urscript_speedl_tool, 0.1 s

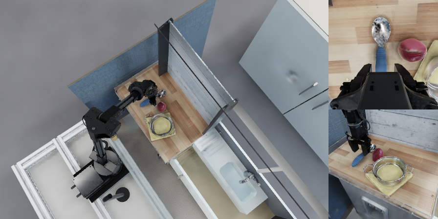R -62 1070 345, 0 100 0, 53 0 -85, 36. Camera 1110, 0 96 27, 100 0 0

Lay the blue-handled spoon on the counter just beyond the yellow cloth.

speedl(in_tool([0.009, -0.002, 0.049, 0.00, -0.03, 0.01]), a=5)
rq_move(71)
